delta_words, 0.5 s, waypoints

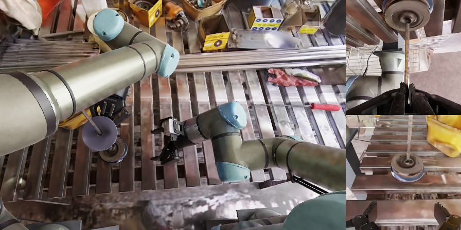R -44 714 218, -71 70 -5, -6 0 100, 88. L -188 612 223, -26 34 -91, 96 1 -27, 8. Camera 776, 3 91 42, 100 -3 0

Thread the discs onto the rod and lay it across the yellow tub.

R right 0 tipaway 0 L down 8 near 2 tipaway 0 close 8
